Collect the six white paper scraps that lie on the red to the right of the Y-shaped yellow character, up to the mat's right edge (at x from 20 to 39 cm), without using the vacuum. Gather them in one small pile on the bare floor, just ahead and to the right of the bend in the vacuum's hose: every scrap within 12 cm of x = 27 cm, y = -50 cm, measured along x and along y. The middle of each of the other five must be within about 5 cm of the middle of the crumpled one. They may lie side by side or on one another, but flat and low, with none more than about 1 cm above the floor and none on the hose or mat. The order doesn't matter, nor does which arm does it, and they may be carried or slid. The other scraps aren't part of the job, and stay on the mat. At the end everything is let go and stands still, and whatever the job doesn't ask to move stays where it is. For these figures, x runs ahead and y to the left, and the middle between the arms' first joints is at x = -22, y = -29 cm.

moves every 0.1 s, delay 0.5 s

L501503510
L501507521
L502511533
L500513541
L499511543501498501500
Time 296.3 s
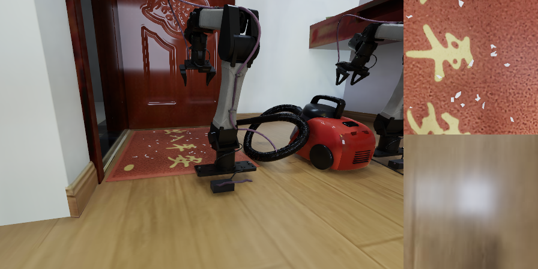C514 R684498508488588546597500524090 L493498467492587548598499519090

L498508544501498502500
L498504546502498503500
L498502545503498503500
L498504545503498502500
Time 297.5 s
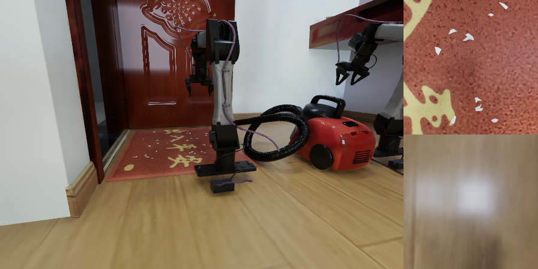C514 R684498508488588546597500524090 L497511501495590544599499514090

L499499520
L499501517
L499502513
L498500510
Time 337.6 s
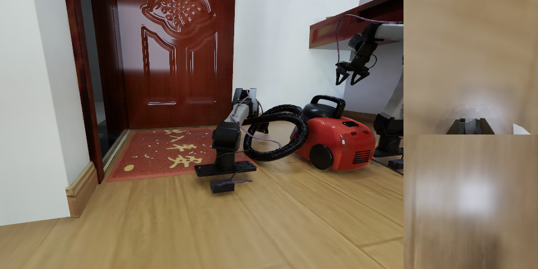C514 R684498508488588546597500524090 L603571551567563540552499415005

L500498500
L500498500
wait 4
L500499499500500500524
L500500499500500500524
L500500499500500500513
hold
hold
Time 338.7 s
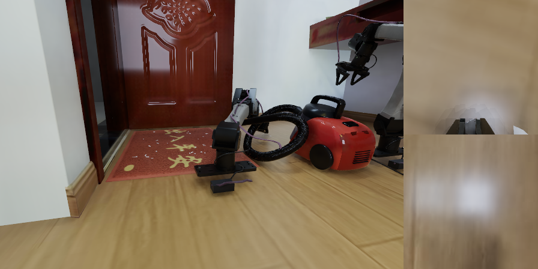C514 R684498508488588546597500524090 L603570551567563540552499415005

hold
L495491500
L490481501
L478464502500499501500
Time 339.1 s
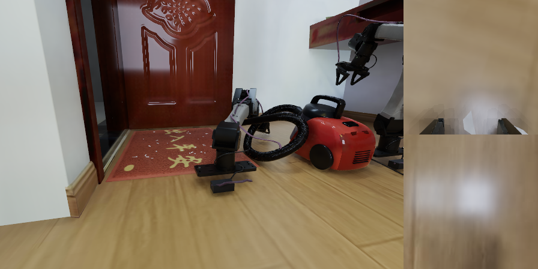C514 R684498508488588546597500524090 L603570551567563540552499415028

L469447501
L453433500501499503500
L442429497501500504500
L443442491499501506500
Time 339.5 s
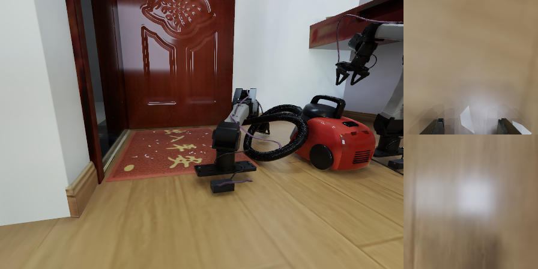C514 R684498508488588546597500524090 L603572550567564539552498414028

L449460484497502507500
L456475479494503508500
L469488480494504507500
L468488480494504507500
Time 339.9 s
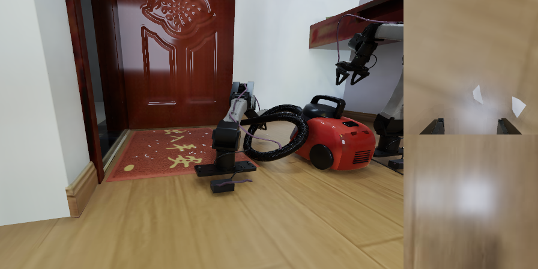C514 R684498508488588546597500524090 L595561550565565539553497415028

L463482480495504507500
L457473479496504507500
L463471483498503506500
L463471482499503506500
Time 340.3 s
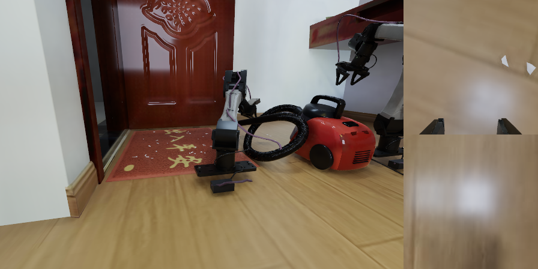C514 R684498508488588546597500524090 L580547549561569539554499416028

L463475480498504507500
L459477477497505508500
L463482480497504507500
L460483480497504507500
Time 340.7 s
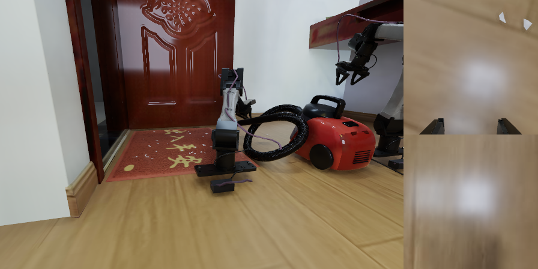C514 R684498508488588546597500524090 L569547544557575532552497415028

L459483479497504508500
L455482477497505509500
L462481481499504509500
L460484479498505510500
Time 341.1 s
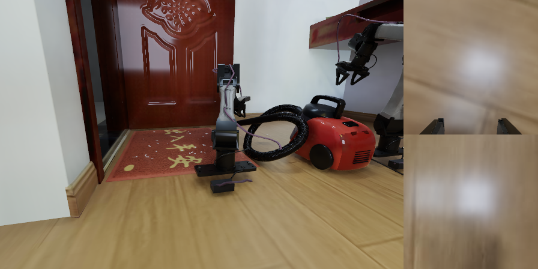C514 R684498508488588546597500524090 L559543540554579528550497413028

L459487477497505511500
L454490475496506512500
L460490478496505510500
L459492479496505511500
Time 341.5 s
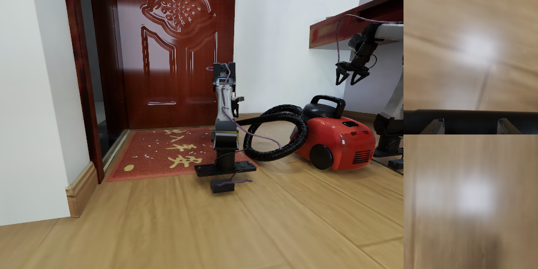C514 R684498508488588546597500524090 L546542535550584523547495412028

L459495478496506512500
L455501475493506514500
L461501477494505512500
L460505478493505513500
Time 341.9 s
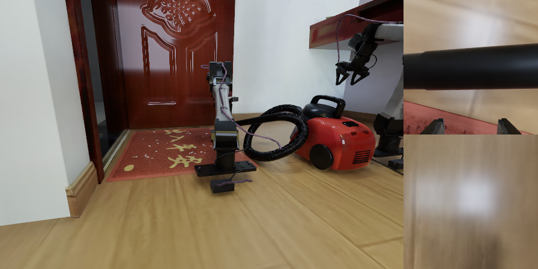C514 R684498508488588546597500524090 L537542531545587519545497411028

L459510479492506515500
L455515477490507517500
L463513480491506514500
L462521482490505513500
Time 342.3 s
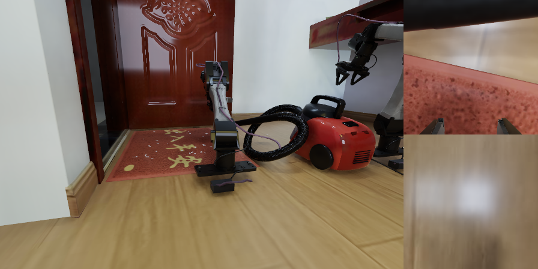C514 R684498508488588546597500524090 L524543527536592515541499409028

L462530484489506513500
L458537484488506514500
L464533485489505512500
L466533488490505511500
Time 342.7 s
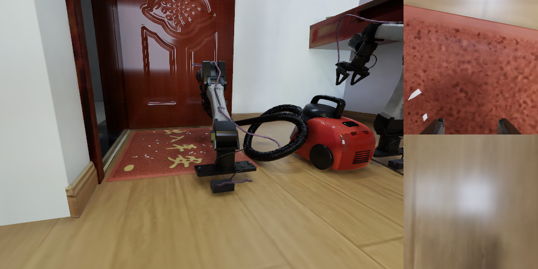C514 R684498508488588546597500524090 L514544524524596511537501407028

L470533491492505509500
L473536492492504508500
L478530491492503506500
L481527492493503505500
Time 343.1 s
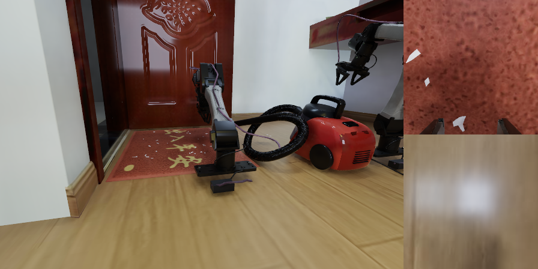C514 R684498508488588546597500524090 L506550523515599506534501406028

L484524493493503504500
L485523493493502503500
L486522493493502503500
L487518493494501503500
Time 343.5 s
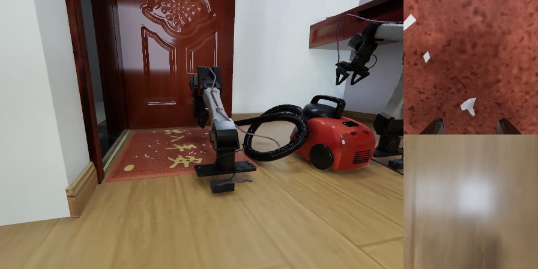C514 R684498508488588546597500524090 L499556523507600504531501405028

L488514494495501503500
L488513495496501503500
L489513494495501502500
L489514494495501502500
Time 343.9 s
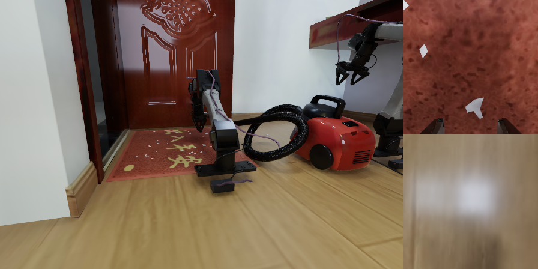C514 R684498508488588546597500524090 L496562523505600501529500404028

L490514493494501502500
L491511491494500502500
L492509491494500502500
L493508489494500501500
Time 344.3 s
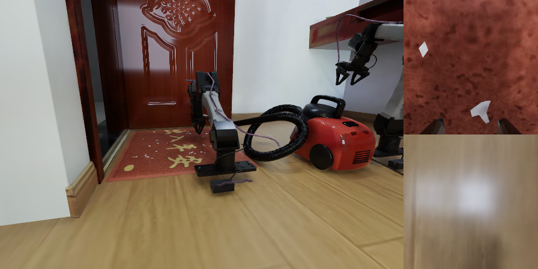C514 R684498508488588546597500524090 L495565524503600501528500404028

L493507489494500501500
L493508489494500501500
L494507489494500501500
L496505491495500501500
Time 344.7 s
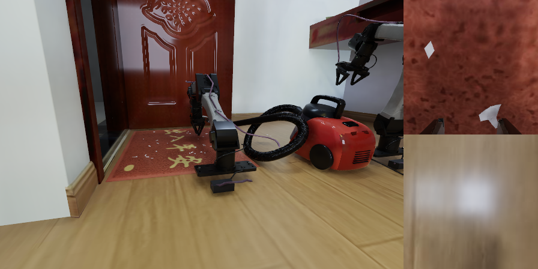C514 R684498508488588546597500524090 L494566525503600501528501404028

L499501494
L500499497
hold
hold
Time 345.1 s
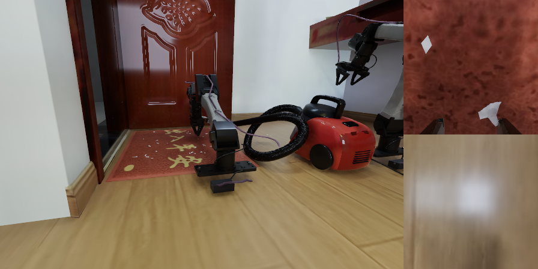C514 R684498508488588546597500524090 L492568524502600499528498404028

hold
hold
hold
hold
